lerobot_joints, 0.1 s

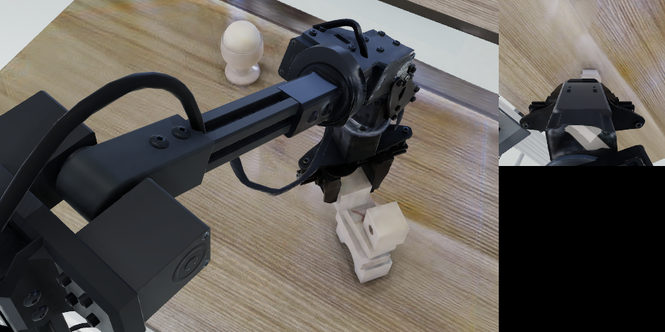R joints -11 4 21 2 65 -64, 289 -54 105, -1 0 -100, 78 -63 -1, 29. Camera -12 -130 602, 46 27 -85, 51 -86 0
{"j1.pos": -11.4, "j2.pos": 4.0, "j3.pos": 20.9, "j4.pos": 2.3, "j5.pos": 65.3, "j6.pos": -63.7, "grip.pos": 58}

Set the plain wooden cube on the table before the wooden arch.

{"j1.pos": -9.6, "j2.pos": -5.7, "j3.pos": 33.8, "j4.pos": 2.1, "j5.pos": 61.4, "j6.pos": -62.3, "grip.pos": 35}
